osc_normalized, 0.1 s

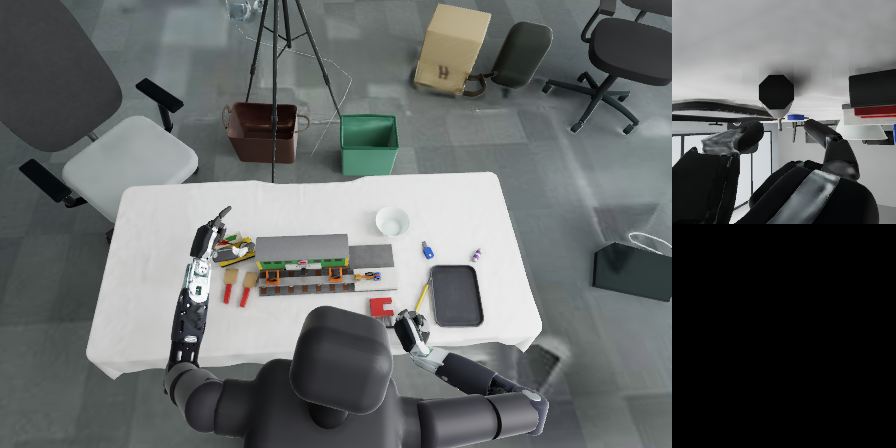R 297 -245 31, 82 -32 -47, 38 93 2, 36, tips 17 12 127, 21 78 147, 6 39 86, -11 34 83, -29 33 81. L 457 279 247, 73 -66 -19, 64 56 52, 97, tips -35 -22 121, -43 99 140, -11 34 85, 6 36 82, 22 39 80. Camera -10 -12 1197, 46 2 -89, 7 -100 2

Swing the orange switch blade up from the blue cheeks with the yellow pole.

[-0.003, -0.001, -0.002, -0.010, -0.004, -0.003, 0.13, 0.000, 0.000, 0.000, 0.000, 0.000, 0.000, 0.000, 0.000, 0.000, 0.000, 0.000, 0.000, 0.000, 0.000, 0.000, 0.000, 0.000, 0.000, 0.000, 0.000, 0.000, -1.00, 0.000, 0.000, 0.000, 0.000, 0.000, 0.000, 0.000, 0.000, 0.000, 0.000, 0.000, 0.000, 0.000, 0.000, 0.000]
